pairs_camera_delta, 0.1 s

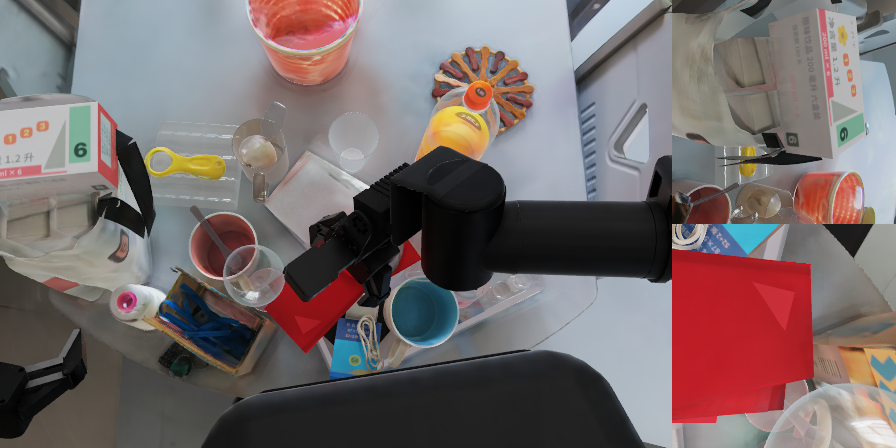R 6 69 829, -27 43 86, -63 -75 18, 95. L -326 105 634, 9 -63 77, 99 11 -3, 107. Camera 898, 0 -23 -97

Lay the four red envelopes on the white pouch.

R: position x=+7 y=-6 z=-9 rotation rx=-1.1 ry=-0.9 rz=+0.2 grip=-11
